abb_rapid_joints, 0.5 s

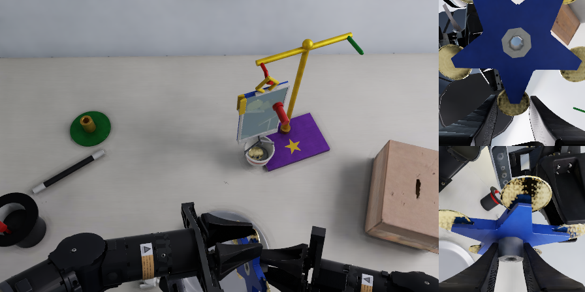R joints 17 56 -10 -72 -57 -7, 126 -61 240, 25 96 -15, 60 -3 80, 24. L joints -50 67 -35 67 -30 95, 148 -33 299, 22 -95 -22, 85 30 -43, 32. Camera 2 -2 862, 47 2 -88, 2 -100 -1
T_ROB_R: MoveAbsJ [17.1,56.1,-10.4,-72.0,-57.2,-7.2], vmax, fine, tool0;
T_ROB_R: g_MoveTo 24.0;
T_ROB_L: MoveAbsJ [-50.0,67.0,-35.3,66.8,-30.1,95.3], vmax, fine, tool0;
T_ROB_L: g_MoveTo 31.9;

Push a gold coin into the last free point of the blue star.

T_ROB_R: MoveAbsJ [17.0,56.2,-10.5,-71.3,-57.4,-7.5], vmax, fine, tool0;
T_ROB_R: g_MoveTo 11.6;
T_ROB_L: MoveAbsJ [-49.6,67.2,-36.9,69.9,-29.9,92.4], vmax, fine, tool0;
T_ROB_L: g_MoveTo 44.8;
